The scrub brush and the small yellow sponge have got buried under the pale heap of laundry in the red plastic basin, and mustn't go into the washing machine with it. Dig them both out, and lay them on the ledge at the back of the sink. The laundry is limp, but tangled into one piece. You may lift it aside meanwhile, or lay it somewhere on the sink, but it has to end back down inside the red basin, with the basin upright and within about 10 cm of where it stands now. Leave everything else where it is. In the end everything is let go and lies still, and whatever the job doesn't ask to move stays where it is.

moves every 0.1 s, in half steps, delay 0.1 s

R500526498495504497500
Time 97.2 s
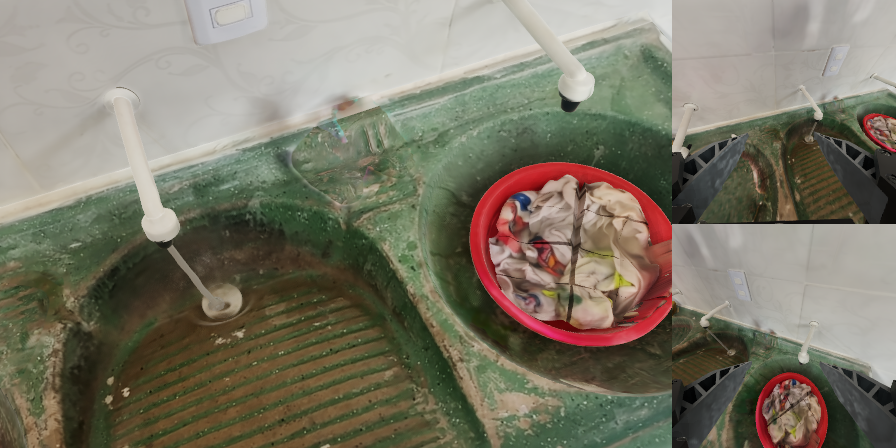C560 R578596348443557560572499569082e636587240 L419598285494558581600498509083e424582158

R499552496489508494500
R498592490480512489487
R498616488477516485487e499470492
R495630483475516484484e500462500
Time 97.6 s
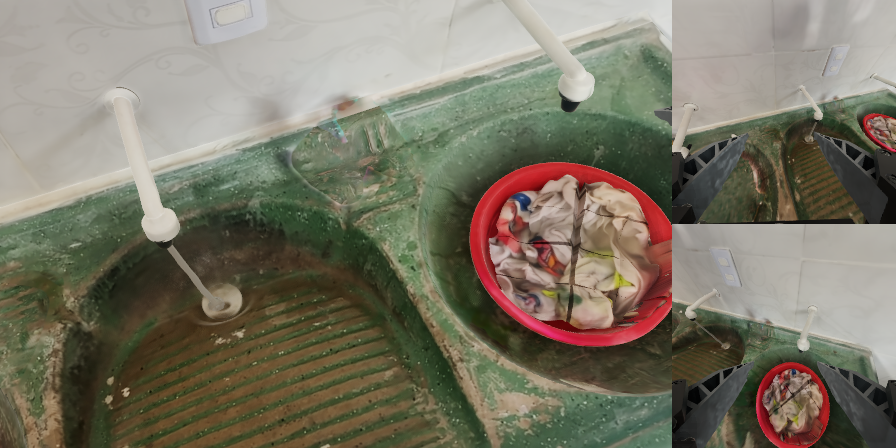C560 R577612348453567558578501562071e636586240 L419598285494558581600498509083e424582158

R499640480471516482490
R495640481471516484486
R491636483471516484490
R489634483473516484485e497484567
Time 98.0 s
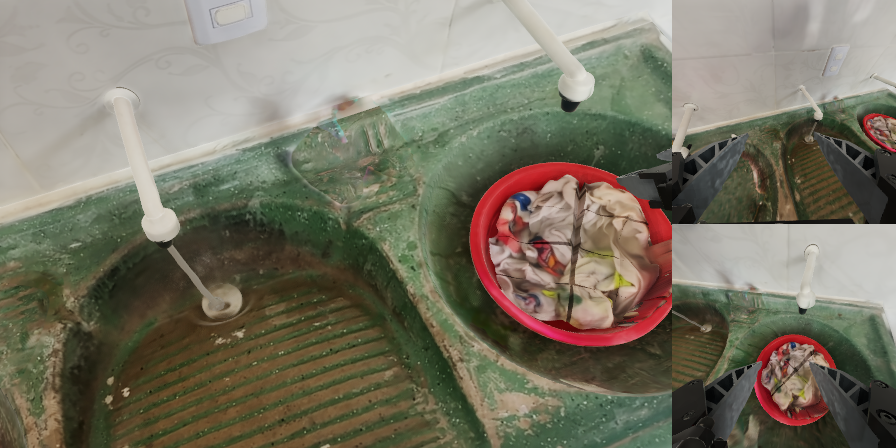C560 R579640345470582549587502550053e636582246 L419598285494558581600498509083e424582158

R486636486475514486489e494488578
R486640490476510488487
R486640498478510489492
R482632511485506492500
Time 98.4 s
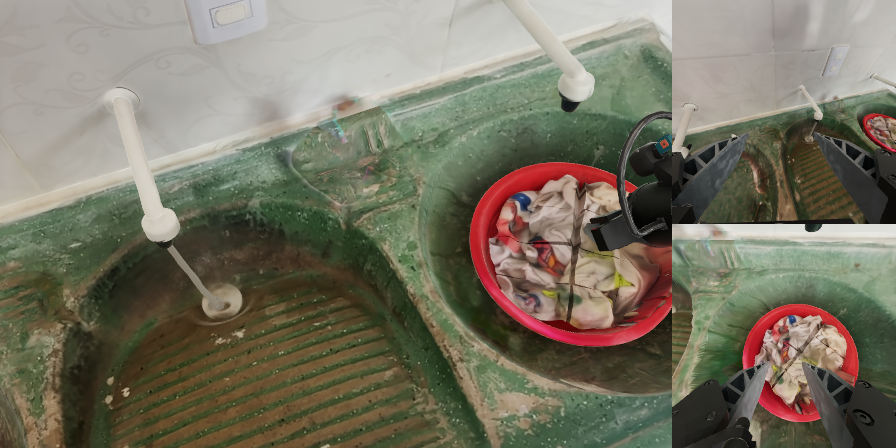C560 R577666345483590539592500540036e634583261 L419598285494558581600498509083e424582158

R479626518489502494500
R483596519493502497500
R482572517
R489536510
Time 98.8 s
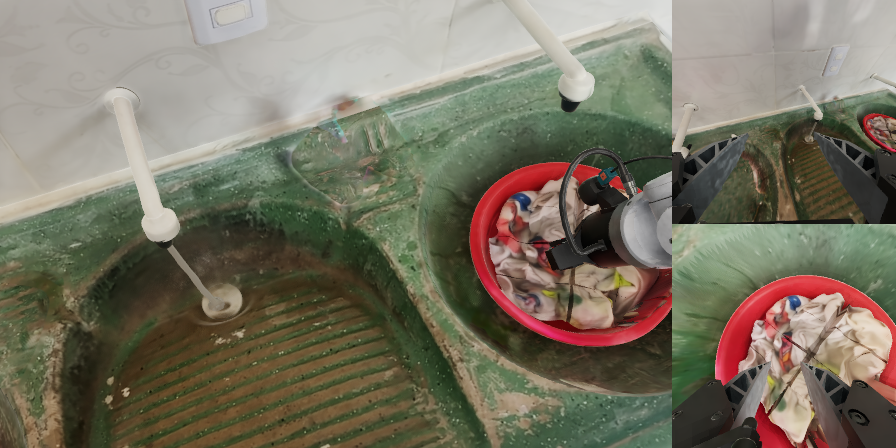C560 R574686349486592535593500538036e630588274 L419598285494558581600498509083e424582158

R494514499
hold
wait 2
R500506500
R500510502
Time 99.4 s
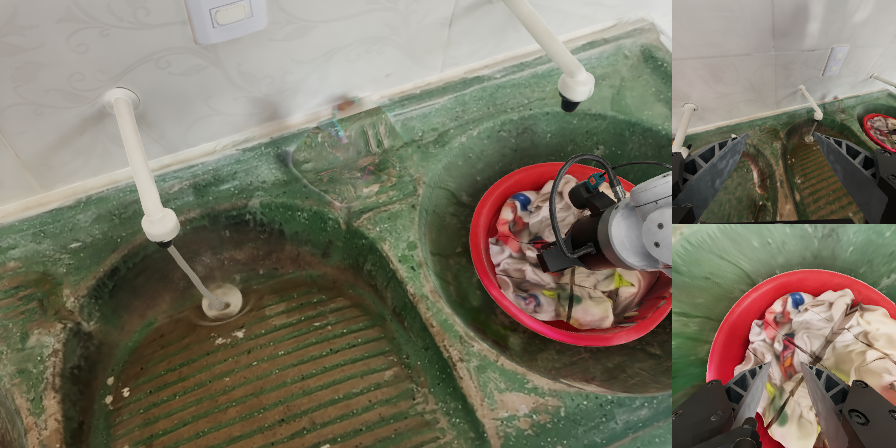C560 R574688349485593535592500538036e629589276 L419598285494558581600498509083e424582158

R500510502
R498508500
R498508500
R498510500
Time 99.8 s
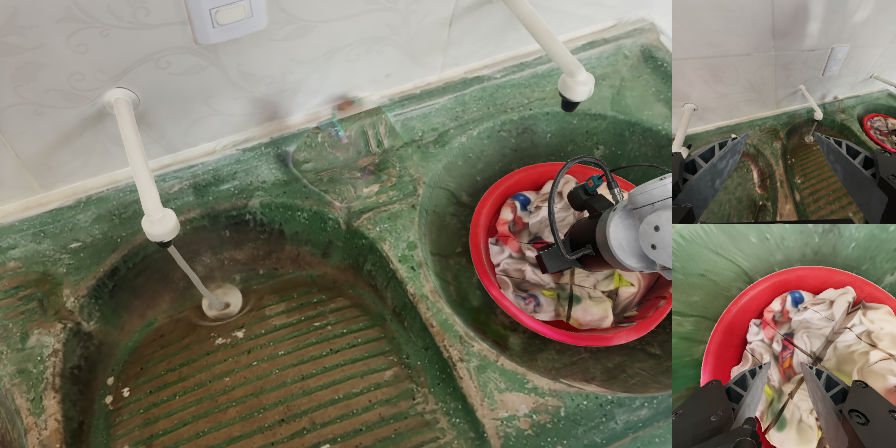C560 R574689349486593535592500538036e629590277 L419598285494558581600498509083e424582158

R500512502
R500508500
R498508500
R498510500
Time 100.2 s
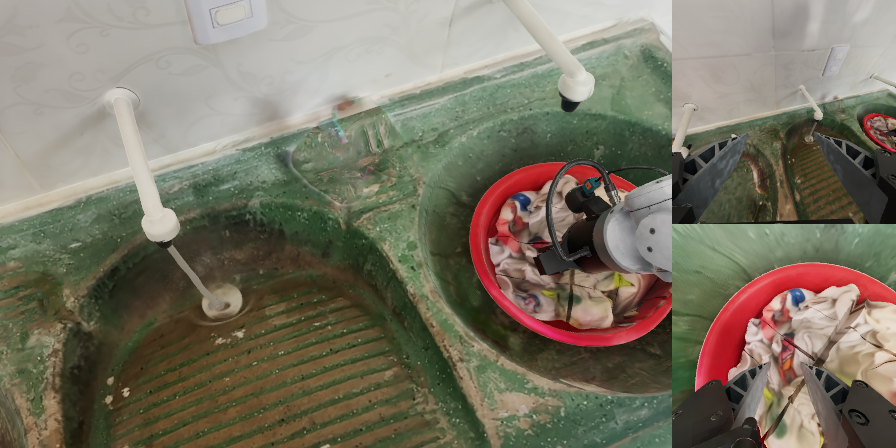C560 R574691350485593535592500538036e628590278 L419598285494558581600498509083e424582158

R500512498
R500510498
R500500500
R500500500
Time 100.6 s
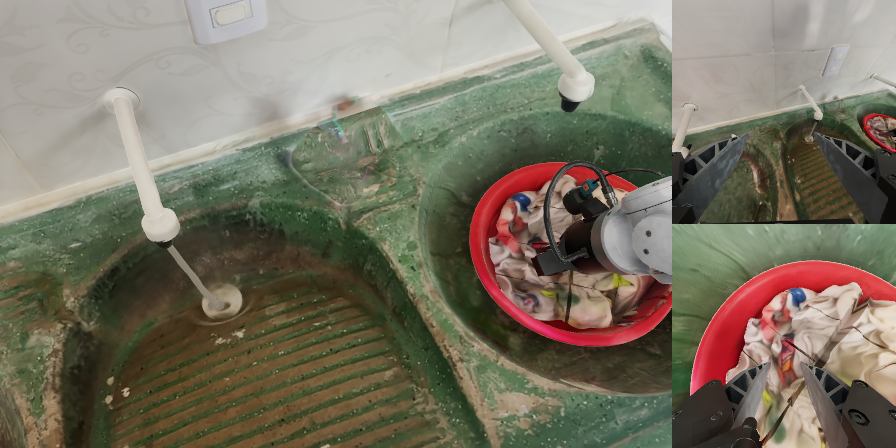C560 R574692350485593535592500538036e628591279 L419598285494558581600498509083e424582158

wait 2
R500504500
R500506500
R500506498500500500464
R500504498500500500464
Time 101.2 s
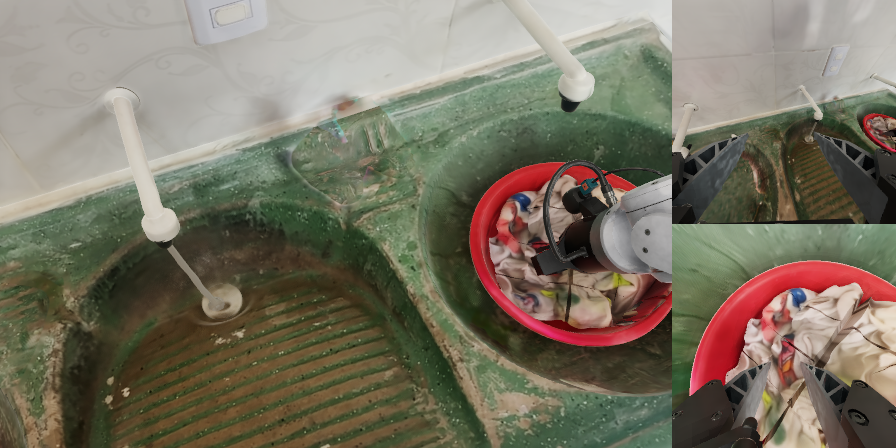C560 R573692351485592535592500538021e628591279 L419598285494558581600498509083e424582158

R503506495500500500479
R506502499500502498492
R506502499500502498492
R504500499500500498492
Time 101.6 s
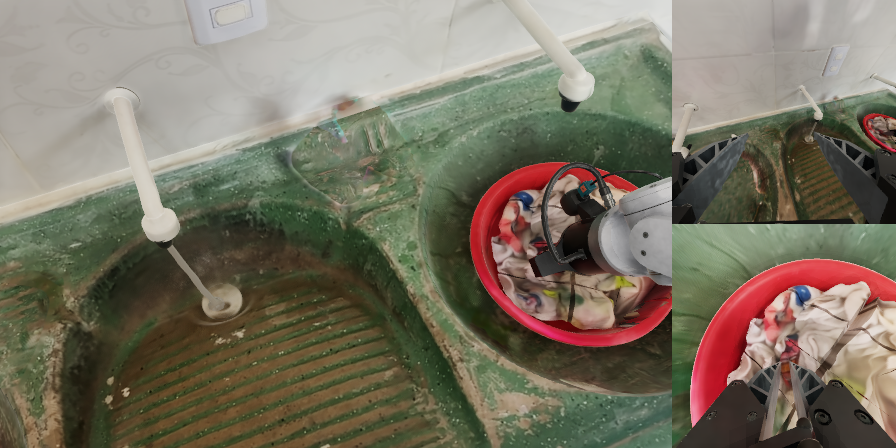C560 R573693350485592535593500538009e628591279 L419598285494558581600498509083e424582158

hold
hold
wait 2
R502474502503504504492
R505446503503508508492
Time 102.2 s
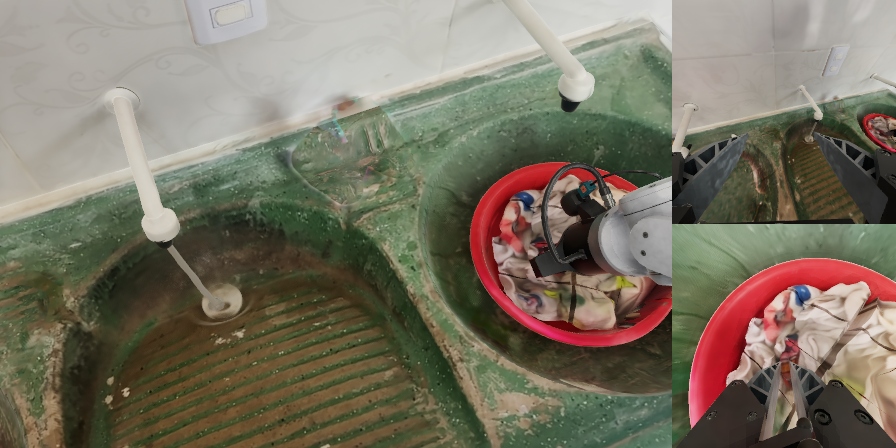C560 R573692350485592535593501537009e629590277 L419598285494558581600498509083e424582158

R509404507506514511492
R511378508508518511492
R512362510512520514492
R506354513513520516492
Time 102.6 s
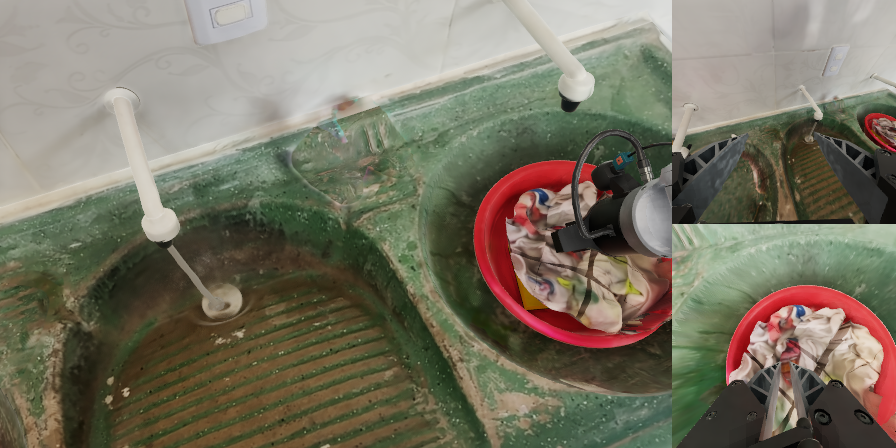C560 R575671349482590540596507526009e633585267 L419598285494558581600498509083e424582158

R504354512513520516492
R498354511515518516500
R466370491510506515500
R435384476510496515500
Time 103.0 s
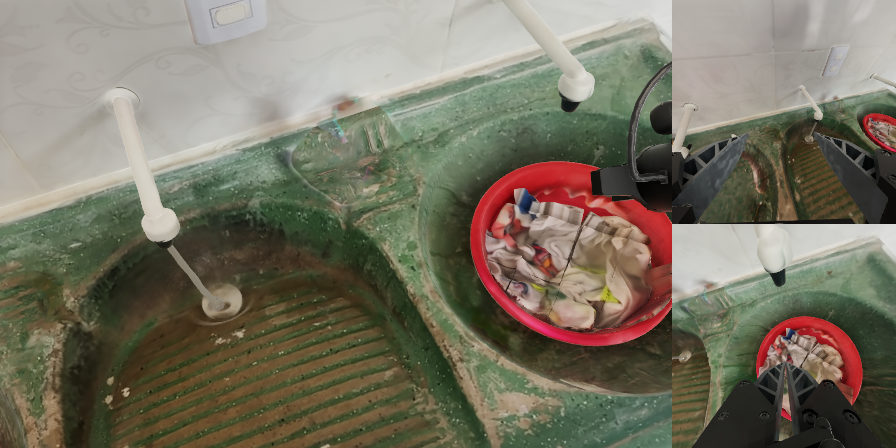C560 R574643349478586547597516516000e635582258 L419598285494558581600498509083e424582158

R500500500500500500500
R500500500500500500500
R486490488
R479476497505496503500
